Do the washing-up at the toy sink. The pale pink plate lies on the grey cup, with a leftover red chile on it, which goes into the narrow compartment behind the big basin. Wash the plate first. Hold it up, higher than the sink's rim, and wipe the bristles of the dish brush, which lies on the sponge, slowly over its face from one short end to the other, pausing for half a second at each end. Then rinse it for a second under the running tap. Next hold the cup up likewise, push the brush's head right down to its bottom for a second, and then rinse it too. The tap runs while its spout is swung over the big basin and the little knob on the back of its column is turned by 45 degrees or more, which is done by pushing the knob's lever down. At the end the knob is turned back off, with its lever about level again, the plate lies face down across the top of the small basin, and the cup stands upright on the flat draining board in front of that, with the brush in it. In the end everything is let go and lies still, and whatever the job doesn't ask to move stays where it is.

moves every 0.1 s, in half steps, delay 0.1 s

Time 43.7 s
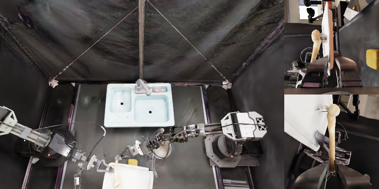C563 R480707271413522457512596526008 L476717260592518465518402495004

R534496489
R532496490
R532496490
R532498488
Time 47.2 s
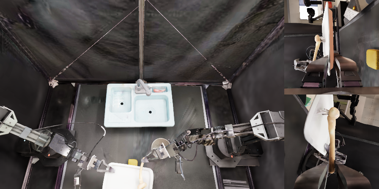C563 R507707268412521457511596526008 L476717260592518465517402495004

R501504496
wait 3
R503502501
R506502500
R510500499
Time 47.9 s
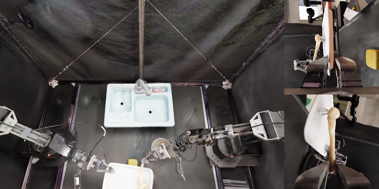C563 R507707267413522456511596526008 L475718260592518465518402495004

R515496500
R514494498
R511492501
R509492501
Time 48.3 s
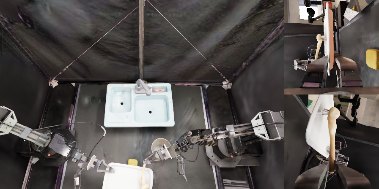C563 R510709267413523456512596526008 L475717260592518465518402495004

R507490502
R503490503
R501490502
R501490502
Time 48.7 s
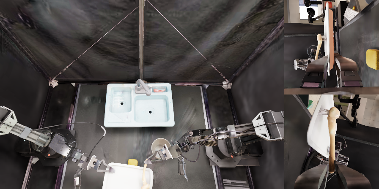C563 R510709267413523456512596526008 L476717260592518465518402495004

R501490502
R501492502
R500494500
R500496500
R498494501
